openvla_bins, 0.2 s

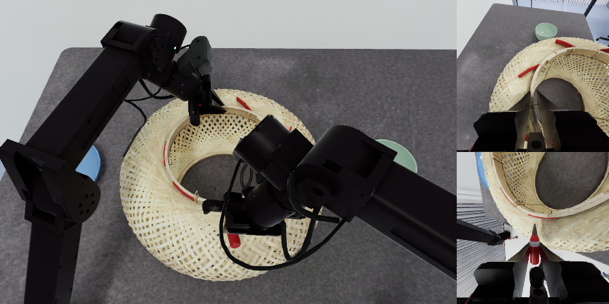R 6 124 499, -49 51 71, 87 17 47, 17. L -17 -93 669, 69 36 63, 9 82 -56, 10. Camera 700, 1 -54 -84

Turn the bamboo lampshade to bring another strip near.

139 131 124 129 126 125 0 128 128 128 129 128 128 0
